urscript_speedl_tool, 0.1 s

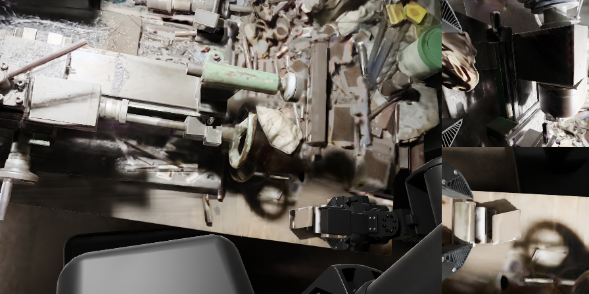R 399 815 -1, -9 100 0, 7 1 100, 62. L -439 618 80, 29 59 76, 94 -1 -34, 108. Camera 858, 18 97 19, 98 -18 0

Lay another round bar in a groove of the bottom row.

speedl(in_tool([0.006, 0.001, 0.054, 0.00, 0.00, 0.00]), a=5) # right
rq_move(206) # right
speedl(in_tool([0.000, 0.000, 0.000, 0.00, 0.00, 0.00]), a=5) # left
rq_move(0) # left
